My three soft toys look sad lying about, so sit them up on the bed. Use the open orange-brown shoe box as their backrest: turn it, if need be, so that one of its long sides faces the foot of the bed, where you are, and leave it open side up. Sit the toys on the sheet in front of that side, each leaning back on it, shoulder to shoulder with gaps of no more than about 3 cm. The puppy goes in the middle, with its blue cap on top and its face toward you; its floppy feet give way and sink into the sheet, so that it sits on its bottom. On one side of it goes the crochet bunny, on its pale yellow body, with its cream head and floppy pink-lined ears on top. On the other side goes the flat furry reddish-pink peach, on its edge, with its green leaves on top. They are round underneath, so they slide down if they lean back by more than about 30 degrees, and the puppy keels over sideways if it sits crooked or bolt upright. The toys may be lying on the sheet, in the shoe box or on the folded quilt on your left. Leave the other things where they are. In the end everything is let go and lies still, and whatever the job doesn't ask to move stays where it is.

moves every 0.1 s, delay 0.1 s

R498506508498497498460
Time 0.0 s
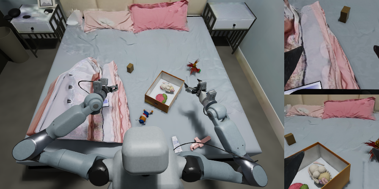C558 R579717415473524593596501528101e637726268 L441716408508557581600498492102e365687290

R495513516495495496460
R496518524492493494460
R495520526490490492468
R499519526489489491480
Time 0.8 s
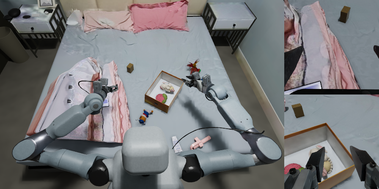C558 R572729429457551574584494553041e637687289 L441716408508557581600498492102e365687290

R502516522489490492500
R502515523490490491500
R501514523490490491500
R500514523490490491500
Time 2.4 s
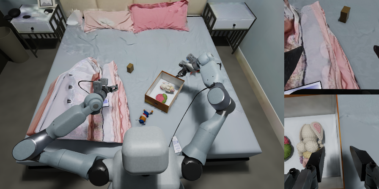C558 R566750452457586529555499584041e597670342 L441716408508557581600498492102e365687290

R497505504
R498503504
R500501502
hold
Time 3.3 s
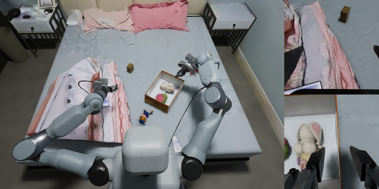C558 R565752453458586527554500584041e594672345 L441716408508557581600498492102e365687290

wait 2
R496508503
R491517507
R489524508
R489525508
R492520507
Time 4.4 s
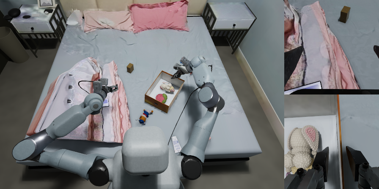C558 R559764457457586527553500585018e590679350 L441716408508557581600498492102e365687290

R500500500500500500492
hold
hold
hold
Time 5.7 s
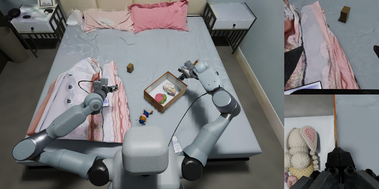C558 R569764450467586538575499566002e604670337 L441716408508557581600498492102e365687290

R514500479499515500499e508478478
R515501477499514499499
R515501477500514500499
R513501477500514500499
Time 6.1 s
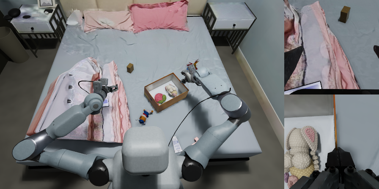C558 R575764443476586545588499548002e609663328 L441716408508557581600498492102e365687290

R511501477500515500499e500479481
R509501477499515500499e493474484
R512501475499514499499
R507501485500508500499
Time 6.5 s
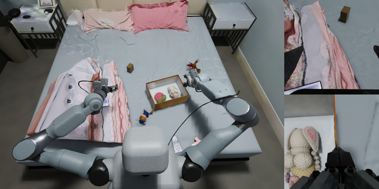C558 R580764435487586549596500527002e611657321 L441716408508557581600498492102e365687290

R504501487500507500499e493486493
R505501486500509500499e489482494
R505501484499508499499
R504501491499505500499
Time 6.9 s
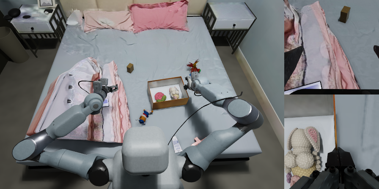C558 R582764429493586550599500514002e609652317 L441716408508557581600498492102e365687290

R503501493500504500499
R504501492500505500499e492489497
R503501491500505500499e490488497
R503501491500504499499
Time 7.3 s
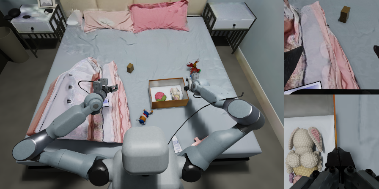C558 R583764427496586550600500508002e608650315 L441716408508557581600498492102e365687290

R503501492500505500499
R503501492499505500499
R502501495499503500499
R501501497
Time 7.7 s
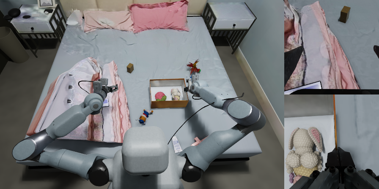C558 R584764424499586550600500502002e607648314 L441716408508557581600498492102e365687290

R502501499
R502501499500500500529
R502501499500500500529
R501500499500501500522
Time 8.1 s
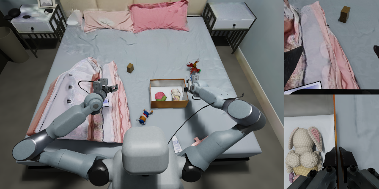C558 R584764424499587550600500502015e607648314 L441716408508557581600498492102e365687290

R501499500500501500506
hold
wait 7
R500495497
R500489495
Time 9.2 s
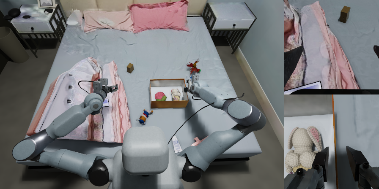C558 R584764424500587550600500501029e607647313 L441716408508557581600498492102e365687290

R497477488499498500500
R496467483
R485468489496493498540
R477475494491487495540
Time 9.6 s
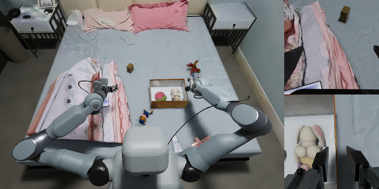C558 R583754419499588548600499504034e605643308 L441716408508557581600498492102e365687290

R472485505490485495536e462482521
R473494512491486495517e443479531
R476507513490487494507
R480512512491488494500
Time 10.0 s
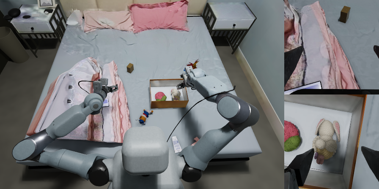C558 R571749420497594535596494526075e590636314 L441716408508557581600498492102e365687290

R490509508494492496500
R497512505497497498500e471501516
R500515503498499499500e480503514
R498517501
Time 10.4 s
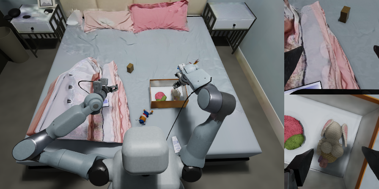C558 R566753423498596528593492535076e573635324 L441716408508557581600498492102e365687290

R499514502499499500500
R498511502
R498509501499498500500e490503507
R497508501e489503507
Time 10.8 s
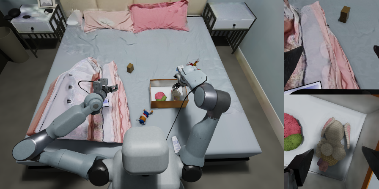C558 R565758423498596526593492537076e570637327 L441716408508557581600498492102e365687290

R499508501
R499509501499500499500
R499507501
R499504500
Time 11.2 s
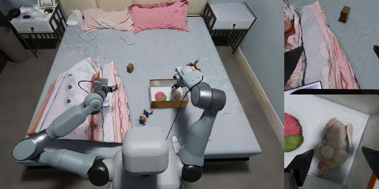C558 R565761424498597526592491538076e568638330 L441716408508557581600498492102e365687290

hold
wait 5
R500510502499500501500
R500520504499500502500
R499530506499501504500
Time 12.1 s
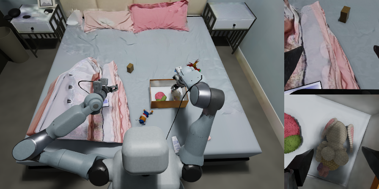C558 R565764425498597525592492538076e568640332 L441716408508557581600498492102e365687290

R499534507499501504500
R500525505
R500519504
R499517506
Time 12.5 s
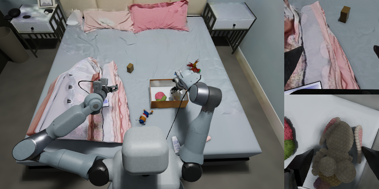C558 R564775426495597524593496538076e569646338 L441716408508557581600498492102e365687290

R500518504
R500515504
R500507503
R500502501
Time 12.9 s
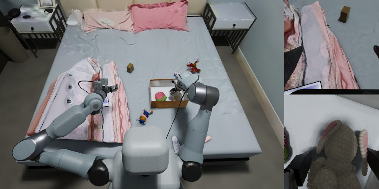C558 R564782428495597524593496538076e569650341 L441716408508557581600498492102e365687290

R500499501500501501460
R500499501500501501460
R501499501500500500460
R500500499500500500460
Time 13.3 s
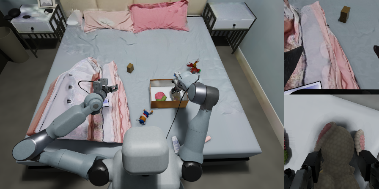C558 R564782429494597524593496537047e569650342 L441716408508557581600498492102e365687290

R500500499500500500460
R500500499500500500460
R500500500500500500460
R500498500
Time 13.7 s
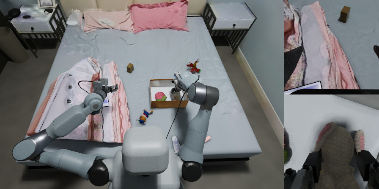C558 R564782428494597524593496537046e569650341 L441716408508557581600498492102e365687290

R500496500
R500491500
R500487500
R500481500
R501477500
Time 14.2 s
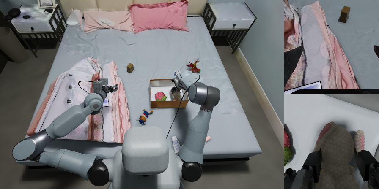C558 R564778428494597524593497537046e569648340 L441716408508557581600498492102e365687290

R501485501
R501494501
hold
hold
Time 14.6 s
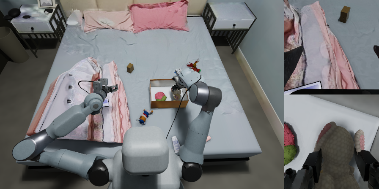C558 R564773428494597524593497537046e569645337 L441716408508557581600498492102e365687290

R500487500
R500475500
R500459501505499501490
R501453500509498503490
R501455495513497505490
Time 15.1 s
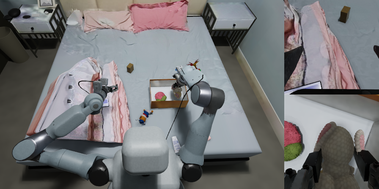C558 R563762428493596528592496538046e571641331 L441716408508557581600498492102e365687290

R501462492516496506490
R501467484517496506490
R501469479517496506490
R500475471517496506490
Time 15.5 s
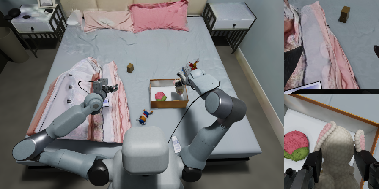C558 R564745426483586549590494542046e581631313 L441716408508557581600498492102e365687290

R500480466517497506490
R500489460516498506490
R500493460516498506490e536507448
R499499470510498504490e527508465
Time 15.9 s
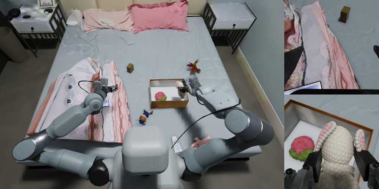C558 R565736413474568568589489544046e593629293 L441716408508557581600498492102e365687290

R498502471509499504490
R501499469514499505490
R500504471510500505490
R500509471510501505490
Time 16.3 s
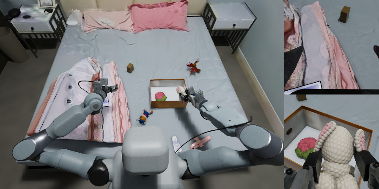C558 R566736400469553579589487544046e604633279 L441716408508557581600498492102e365687290

R501510469514501505490
R500514473508501505490e524519489
R501521480508502505490e534530500
R505524485513503505490
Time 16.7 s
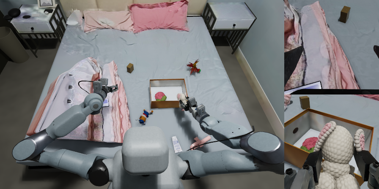C558 R566739392467539586590484542046e611640276 L441716408508557581600498492102e365687290

R505530483509504506490
R503531486507506505490e541553505
R501529489507507504490e544565496
R500526490505507504490
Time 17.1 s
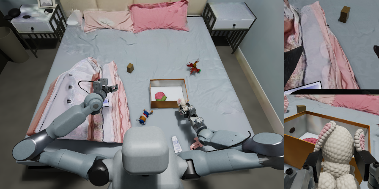C558 R567750387470523593593483534046e626657280 L441716408508557581600498492102e365687290

R501520492505506503490
R501513495502503501490e513530494
R501512499500503501490e510527493
R500508503502504501490
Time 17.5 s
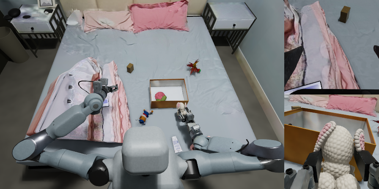C558 R567757384476517595595484527046e635675279 L441716408508557581600498492102e365687290

R500510502502504501490
R500509502501503500490
R500509502501503500490
R500508502
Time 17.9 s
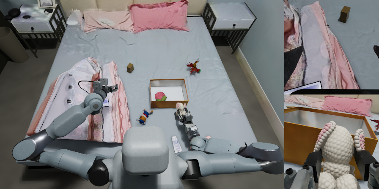C558 R567760385480515597596484522046e638686279 L441716408508557581600498492102e365687290

R500508501501502501490
R501507501501503500490
R500505500
R501502500
